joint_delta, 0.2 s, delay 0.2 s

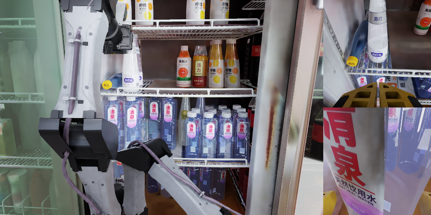R joints 56 148 60 73 52 11, 374 187 102, 98 7 -16, 7 -100 0, 86. L joints 3 72 139 -87 1 0, 206 151 668, 94 4 -34, 4 -100 0, 0. Camera -432 -16 651, 97 7 -22, 8 -100 0

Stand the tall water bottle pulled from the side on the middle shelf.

R490508500508484488501
